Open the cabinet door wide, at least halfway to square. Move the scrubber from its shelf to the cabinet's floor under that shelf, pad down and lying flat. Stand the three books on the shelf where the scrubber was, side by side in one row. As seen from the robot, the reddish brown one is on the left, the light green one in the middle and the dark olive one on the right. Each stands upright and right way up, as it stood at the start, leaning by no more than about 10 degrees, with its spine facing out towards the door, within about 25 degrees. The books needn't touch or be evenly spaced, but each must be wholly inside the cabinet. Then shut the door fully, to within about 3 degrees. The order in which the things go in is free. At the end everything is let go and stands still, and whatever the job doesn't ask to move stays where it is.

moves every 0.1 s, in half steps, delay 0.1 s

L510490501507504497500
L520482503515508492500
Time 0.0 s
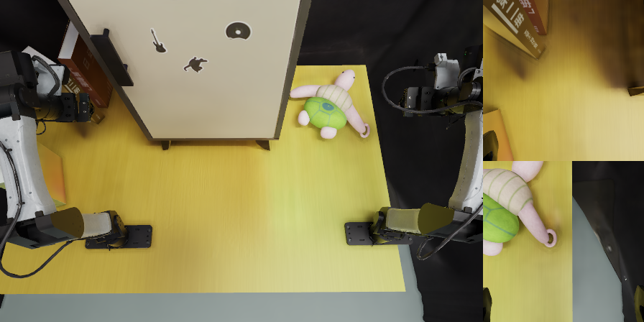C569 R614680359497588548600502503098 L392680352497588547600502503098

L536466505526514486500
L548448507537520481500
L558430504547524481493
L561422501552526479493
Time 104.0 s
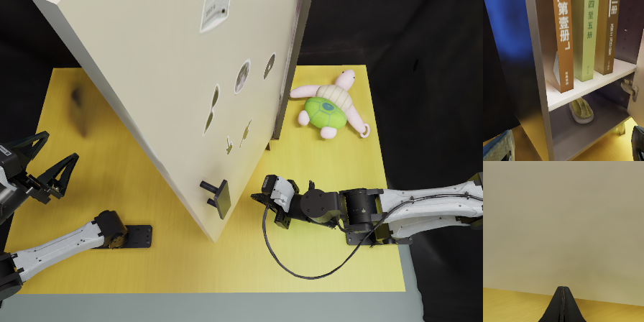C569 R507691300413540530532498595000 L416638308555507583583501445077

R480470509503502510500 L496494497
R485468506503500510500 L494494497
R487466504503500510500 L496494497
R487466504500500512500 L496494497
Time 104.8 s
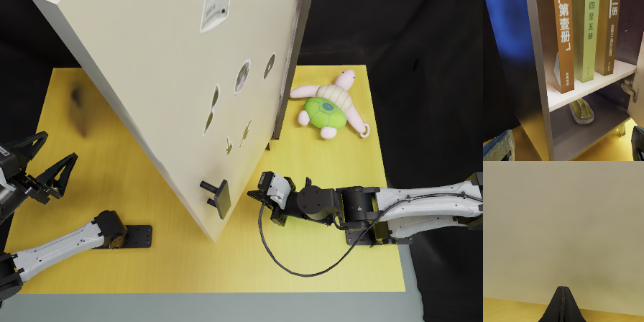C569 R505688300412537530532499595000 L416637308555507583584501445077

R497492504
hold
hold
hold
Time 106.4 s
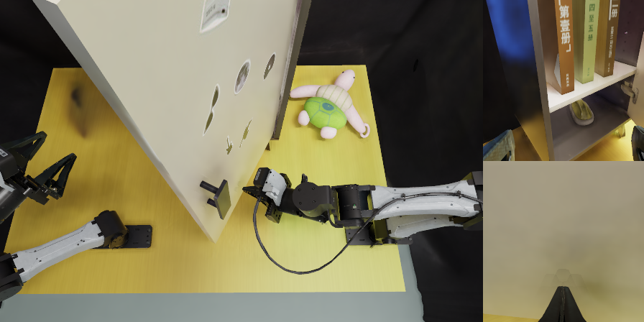C569 R501687303413537533534498594000 L415637308555506584584501445077

R476496511499498504500
R482496512499502504500
R484496510497504504500
R480496511497508504500
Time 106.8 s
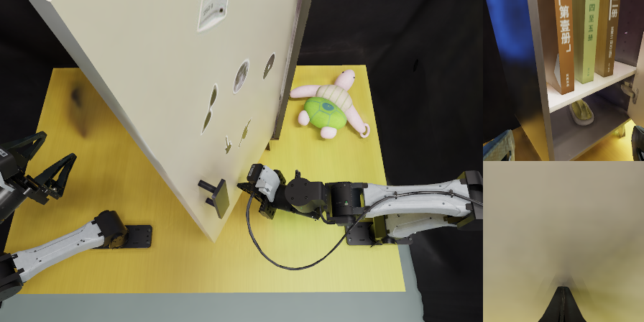C569 R498687305413537533535498594000 L415637308555506584584501445077

R478494515499512504500
R469496522499516504500
R463496529497520504500
R456496538497524504500
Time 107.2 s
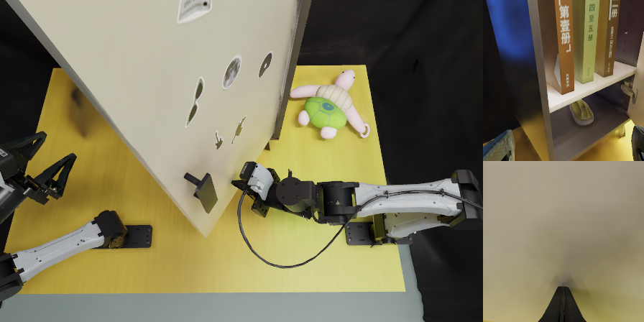C569 R494687307415537539540497591000 L415637308555506584584501445077

R453498546497526504500
R451500558497528504500
R450502566497530504500
R453502572498532502500
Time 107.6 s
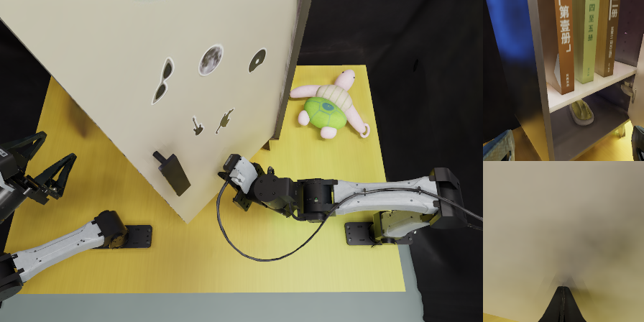C569 R484687314420537548550497586000 L415637308555506584584501445077

R456504579498534502500
R464504582498534500500
R470506585498534500500
R477508588498536498500
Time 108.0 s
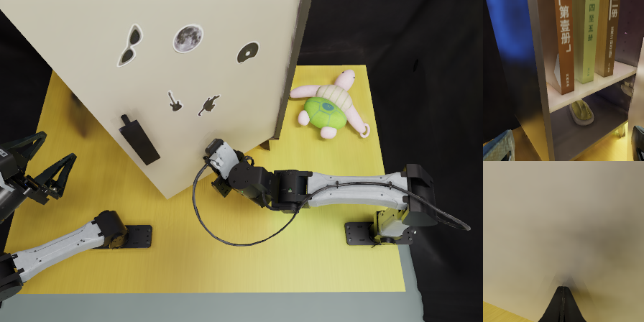C569 R476687325427536559562498578000 L415637308555506584584501445077

R483512590498536498500
R489512589498536498500
R496514584499532496500
R504514567499528496500
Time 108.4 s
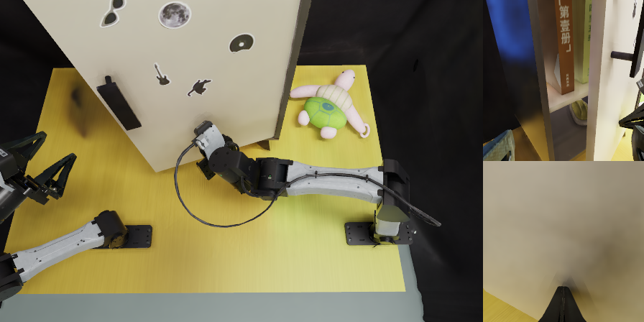C569 R470686338436535569573498568000 L415637308555506584584501445077

R508516558499524496500
R508518546499520496500
R504520539497516495500
R503522533497514493500
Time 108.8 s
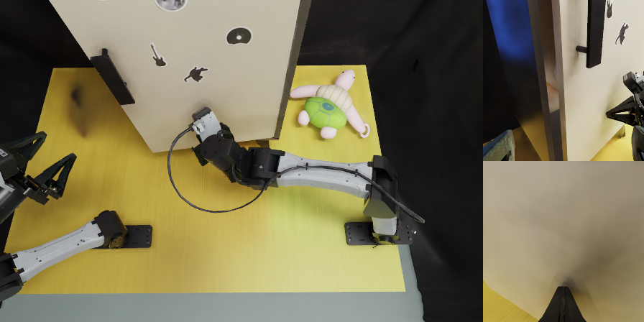C569 R470685345443534575579499561000 L415637308555506584584501445077

R506522525497510493500
R507522523497508493500
R505520523497508495500
R501518522497506495500
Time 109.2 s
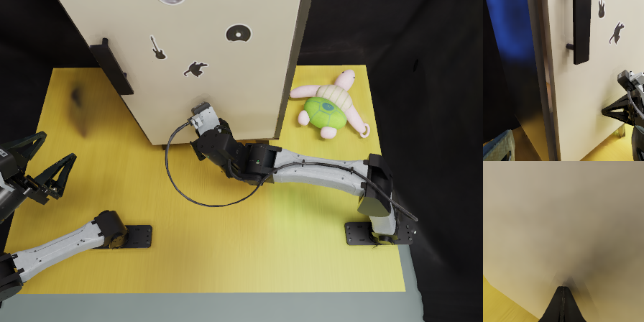C569 R470685348445534576581498559000 L415637308555506584584501445077

R501518524496506497500
R503520521496506497500
R504520517497504495500
R503520510497504495500
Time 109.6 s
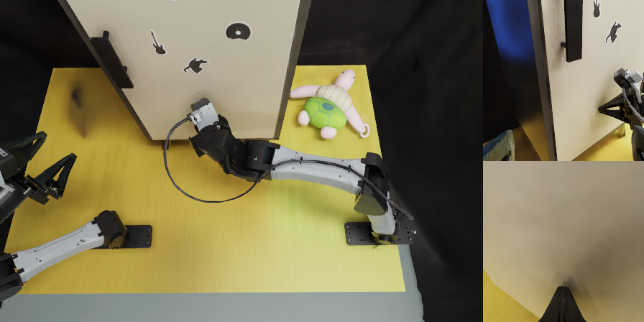C569 R469685351446534577582499558000 L416637308555506583584501445077

R503522507
R501522504
R501522504
R501522504
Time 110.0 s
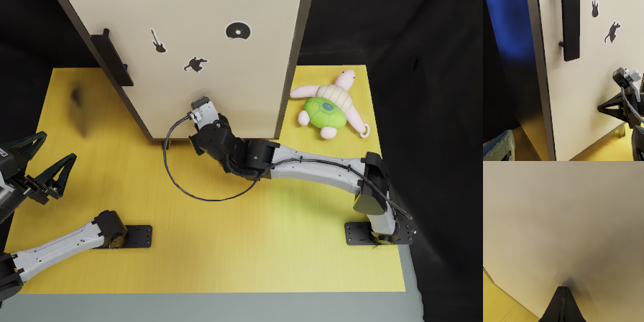C569 R469685351446534577582499557000 L416637308555506583584501445077

R503522505
R504514503
R505506505
R506504503
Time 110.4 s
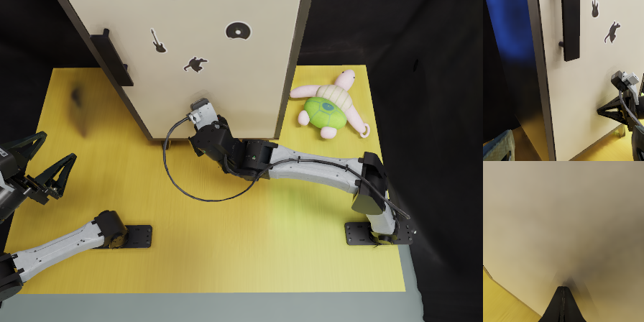C569 R469687351447536577582499557000 L416637308555506583584501445077

R504504503
R504504503
R504504503
R504504503
R504504503
R504504503
R504504503
R504502503
R504504503
R504502503
R504502503
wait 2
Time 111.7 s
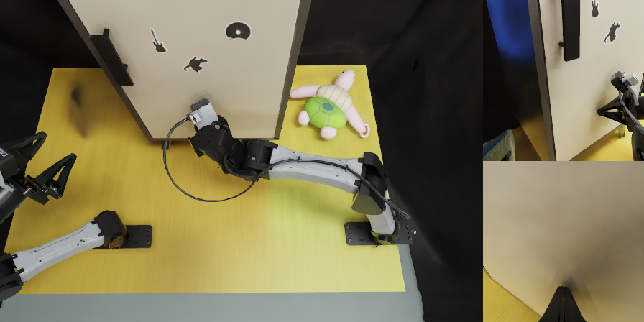C569 R469688351447536577582498557000 L416637308555506583584501445077

R518492488500502500520
R532482474500504498520
R550466459500504498540
R562434450501506504534
R556416451503504510521
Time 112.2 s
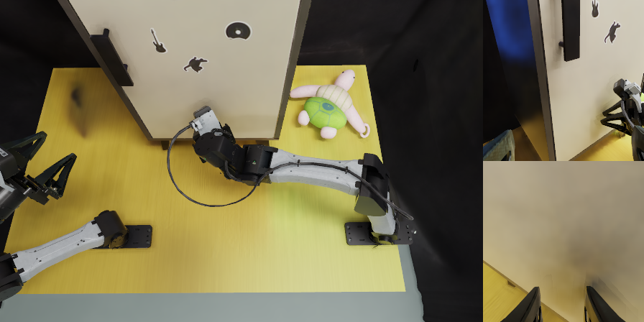C569 R475692348453541578583492555047 L416637308555506583584501445077

R549404442502500514532
R543410427502494514528
R532422420500490512532
R525426423500486514519
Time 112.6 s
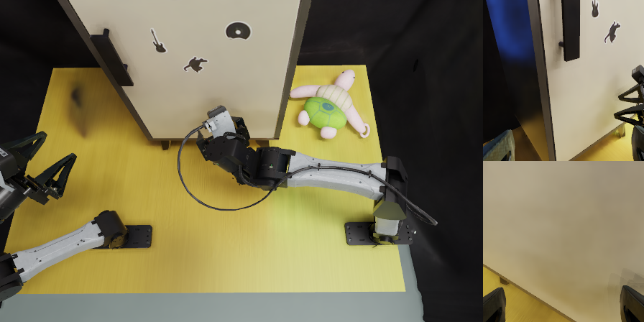C569 R483683343455538581585493552087 L416637308555506583584501445077

R512438443498488514510
R504456458498490512500
R498466469499490510500
R494468469497490510500
